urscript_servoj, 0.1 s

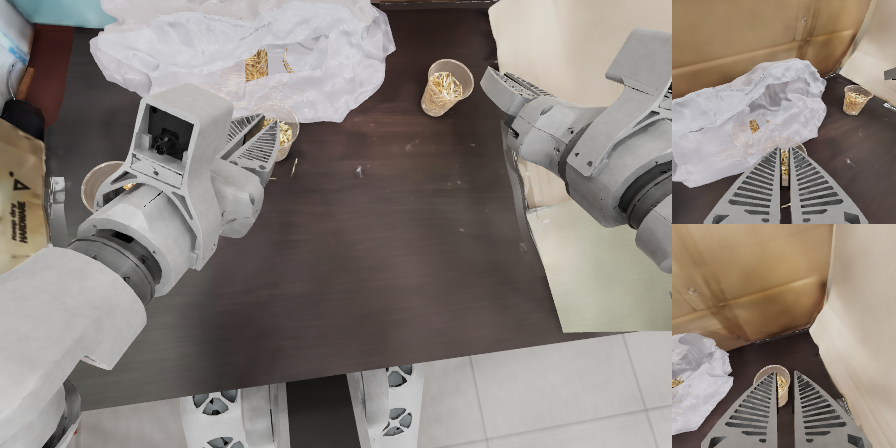R joints -80 4 8 -136 19 -70 -13, 575 -246 121, 83 -1 -56, -13 -98 -18, 20. L joints 79 22 16 -132 -19 60 -1, 537 48 92, 73 -39 -56, -48 -88 -1, 10. Camera 309 40 478, 26 -16 -95, -11 -98 13
servoj([-1.4040, 0.0671, 0.1340, -2.3808, 0.3241, -1.2180, -0.2223]) # right
rq_move(213) # right
servoj([1.3759, 0.3776, 0.2749, -2.3078, -0.3229, 1.0423, -0.0202]) # left
rq_move(235) # left

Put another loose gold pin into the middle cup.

servoj([1.4589, 0.3123, 0.3138, -2.3962, -0.3025, 1.1158, 0.0911]) # left
rq_move(227) # left
